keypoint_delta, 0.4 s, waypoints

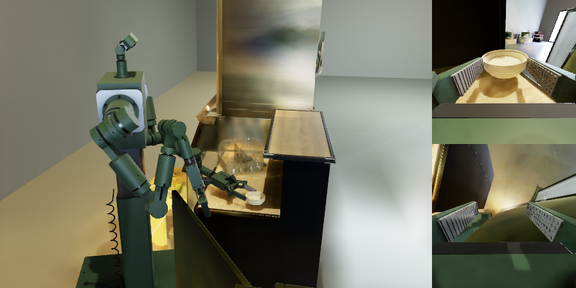R -34 735 1272, 28 96 2, 14 -2 -99, 85. L 163 845 1609, 77 16 -62, -62 -2 -78, 77. Camera 900, 0 34 94, 100 0 0

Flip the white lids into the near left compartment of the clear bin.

L476444554501433504486499470
